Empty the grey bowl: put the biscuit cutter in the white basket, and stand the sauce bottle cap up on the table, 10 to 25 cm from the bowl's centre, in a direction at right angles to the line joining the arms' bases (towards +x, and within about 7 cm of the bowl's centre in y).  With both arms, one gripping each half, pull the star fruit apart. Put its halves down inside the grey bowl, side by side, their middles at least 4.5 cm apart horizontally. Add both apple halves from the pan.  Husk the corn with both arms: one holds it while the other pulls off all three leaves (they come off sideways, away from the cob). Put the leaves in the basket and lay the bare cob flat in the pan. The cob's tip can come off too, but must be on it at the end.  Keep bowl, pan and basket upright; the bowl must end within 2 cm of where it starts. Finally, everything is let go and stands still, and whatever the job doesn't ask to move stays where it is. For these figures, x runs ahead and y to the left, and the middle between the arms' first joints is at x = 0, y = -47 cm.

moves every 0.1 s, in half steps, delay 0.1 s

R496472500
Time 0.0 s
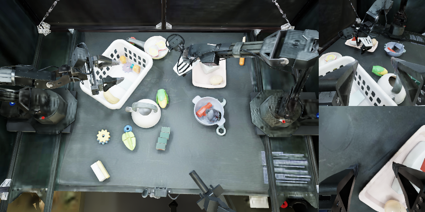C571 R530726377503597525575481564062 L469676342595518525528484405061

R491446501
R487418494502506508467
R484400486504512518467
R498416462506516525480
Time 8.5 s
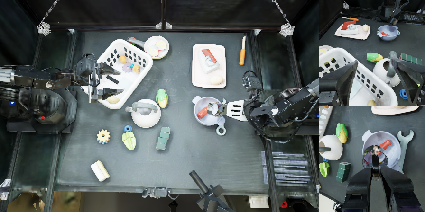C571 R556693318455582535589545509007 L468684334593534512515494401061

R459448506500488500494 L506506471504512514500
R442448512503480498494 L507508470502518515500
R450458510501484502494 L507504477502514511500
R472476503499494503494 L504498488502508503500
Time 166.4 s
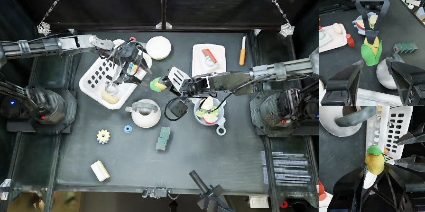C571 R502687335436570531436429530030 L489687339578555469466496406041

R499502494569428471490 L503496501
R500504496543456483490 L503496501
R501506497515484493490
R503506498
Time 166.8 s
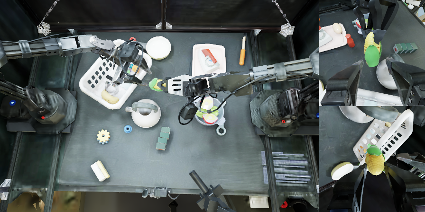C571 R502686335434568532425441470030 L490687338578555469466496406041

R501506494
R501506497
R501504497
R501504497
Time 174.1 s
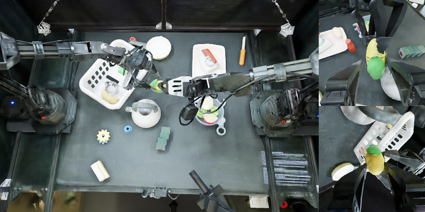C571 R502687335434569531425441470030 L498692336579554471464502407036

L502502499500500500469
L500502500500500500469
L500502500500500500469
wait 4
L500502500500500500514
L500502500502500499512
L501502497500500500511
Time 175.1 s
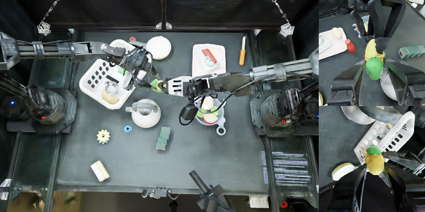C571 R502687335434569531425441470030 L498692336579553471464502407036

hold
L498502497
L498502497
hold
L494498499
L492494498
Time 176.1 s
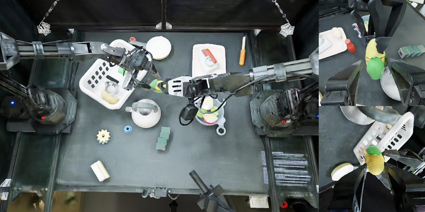C571 R502687335434568531425441470030 L497692336579554470464502407042

L498492504
L498492504
L499490506
L498494504
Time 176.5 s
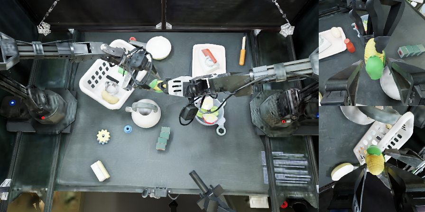C571 R502687335434568531425441470030 L497692336579554470463502407042

L499496503
L500496504
L500498504
L500498504
hold
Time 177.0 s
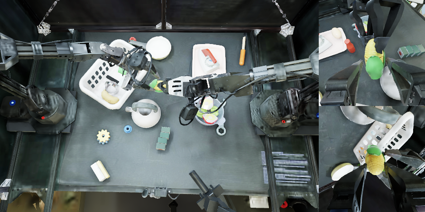C571 R502687335434568531425441470030 L497692336579554470464502407042

hold
hold
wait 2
L500500500500500500460
L500500500500500500460
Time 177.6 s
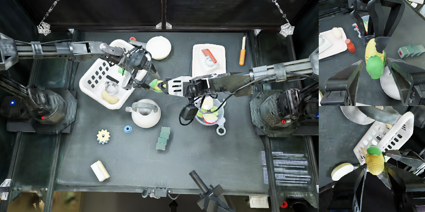C571 R502687335434568531425441470030 L497692336579554470464502407036

L502498499500500500470
L502502499500500500470
L500502500502500499470
hold
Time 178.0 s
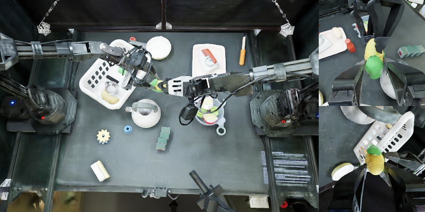C571 R502687335434568531425441470030 L497692336579554470464502407030

hold
hold
hold
hold
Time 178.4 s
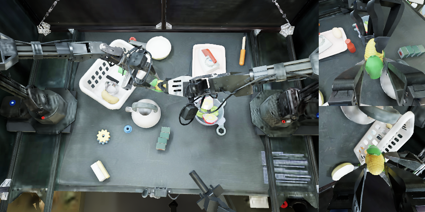C571 R502687335434568531425441470030 L497692336579554471464502407029

hold
L499494498499502498490
L498488501498502497490
L498488501
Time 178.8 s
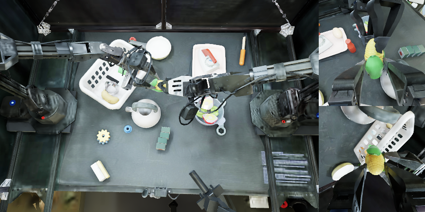C571 R502687335434568531425441470030 L497692336579553471464502407029

L498484501499502494490
L498480501498500492490
L498476501496500490490
R502506499 L498474504496500490490
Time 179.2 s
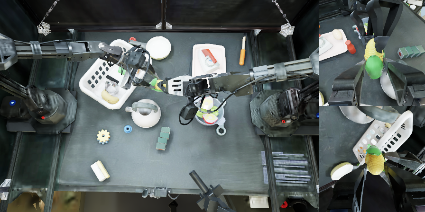C571 R502687335433568531425441470030 L497691336580552470463502407029

R502508499 L499476503498500492490
R502508499 L499472503
R503508498 L500470504
R503510501 L496466505
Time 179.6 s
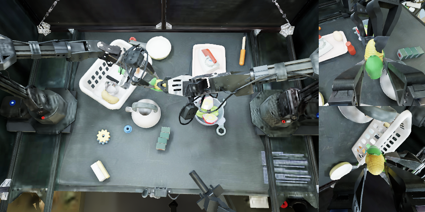C571 R502686335433567531426440469030 L496689336581550469463502407029

R503508498 L496464505
R506510501 L499468506
R503506501 L500478504
L498478508
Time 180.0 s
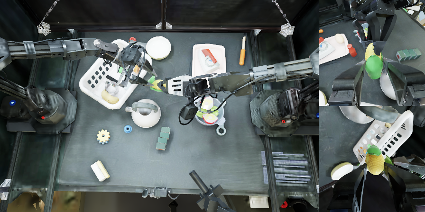C571 R502687335434568531425441470030 L495685336582548469463503407029

L500482507
L501488506
L503492505
L503492505
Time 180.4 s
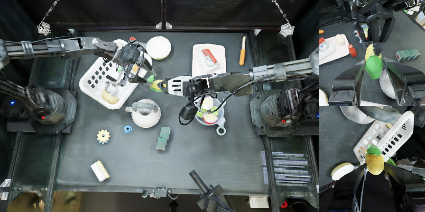C571 R502687335434568531425441470030 L495684337582548469463503407029

L503492505
L504492507
L503494505
L502496503
hold
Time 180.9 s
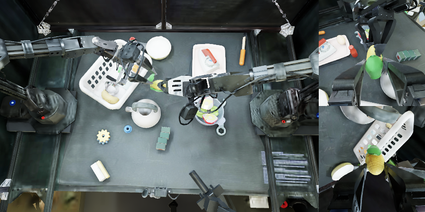C571 R502687335434568531425441470030 L495683337582548469463503407029

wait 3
L484498505502502508490
L466494514507502515490
L450506529512504523490
L442520540517504527490
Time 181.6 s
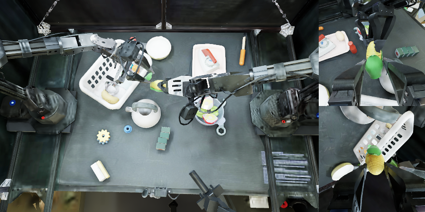C571 R502687335434568531425441470030 L491683339579553469463501407029

L450528540516504526490
L448532541515504528490
L445534543517506532490
L454530536514506527490
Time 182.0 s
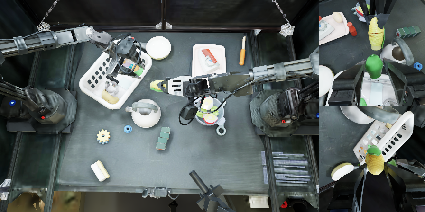C571 R502687335434568531425441470030 L483687345569566472460502408029

L453532538514504527490
L448538541514504531490
L455534537512504528490
L453538538512506530490
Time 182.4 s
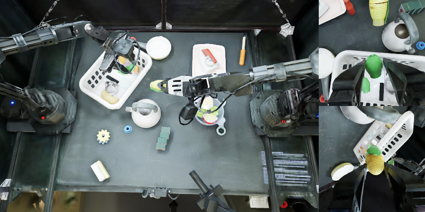C571 R502687335434568531425441470030 L473692352556579476457503410029

L448540541513506532490
L455536534511504529490
L453536538511504529490
L449540543513506532490
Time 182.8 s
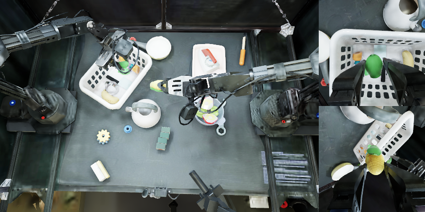C571 R502687335434568531425441470030 L463698360539590482454502411030

L454538536511504529490
L459546532511504529490
L462558530512506530490
L473546521507504524490
